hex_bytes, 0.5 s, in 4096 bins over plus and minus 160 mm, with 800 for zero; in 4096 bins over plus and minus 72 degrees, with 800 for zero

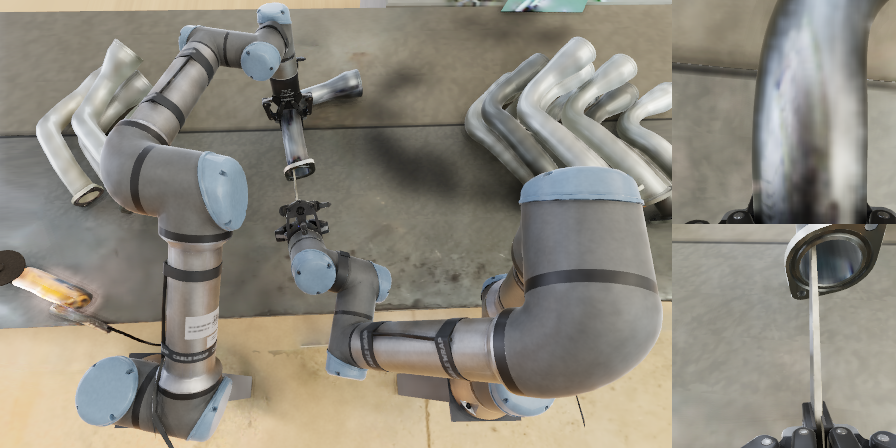R -80 859 385, -16 73 66, 98 4 20, 6. L -117 875 705, 6 97 -23, 99 -2 16, 58. Camera 970, 1 91 40, 100 -2 0

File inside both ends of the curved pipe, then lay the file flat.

8028047FC800800800FFF800800800800800800CCD
